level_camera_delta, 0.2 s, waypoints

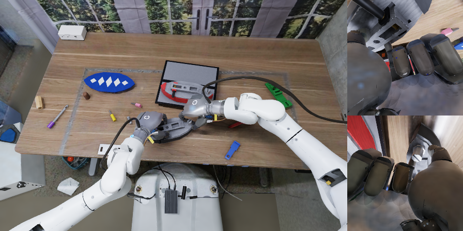R 55 793 334, -1 100 0, 68 0 -73, 28, tips -66 -145 227, -65 -182 227, -31 -144 132, -12 -150 120, 3 -158 114. L -46 797 313, 26 96 6, -22 0 98, 28, tips -67 146 221, -66 184 222, -29 146 128, -12 151 120, 5 160 111. Camera 855, -1 91 42, 100 2 0

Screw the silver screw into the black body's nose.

R502500506501473499502t500499500r500500500 L500500500500500500472t500500500i500500500r500500500
